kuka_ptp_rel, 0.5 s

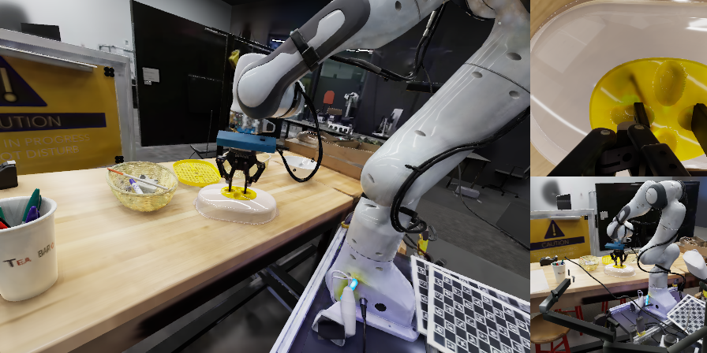R joints -9 -24 16 -159 11 135 56, 366 40 60, 0 0 -100, 85 53 0, 39. Camera 47 514 334, 42 -83 -36, -85 -50 16

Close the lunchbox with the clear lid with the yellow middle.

PTP_REL {A1 -0.12, A2 -0.08, A3 0.11, A4 -0.06, A5 0.09, A6 -0.01, A7 -0.10}
GRIP(39.1)
